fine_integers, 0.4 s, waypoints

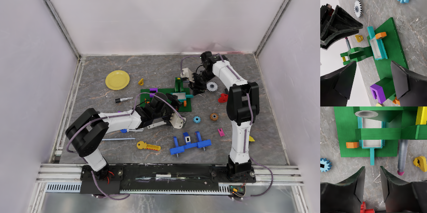R 419 -142 78, -2 56 -83, 100 3 0, 31. L 321 -36 109, 45 -71 -54, -52 28 -81, 70. Camera -160 0 962, 48 4 -88, 2 -100 -3
41873,-14221,7836,-18493,-19027,-5710,3150,32080,-3609,10883,-10984,24108,-14327,7020

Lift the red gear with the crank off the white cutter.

40552,-20584,9445,-19555,-20793,-3530,3212,32069,-3608,10876,-11003,24111,-14320,7006
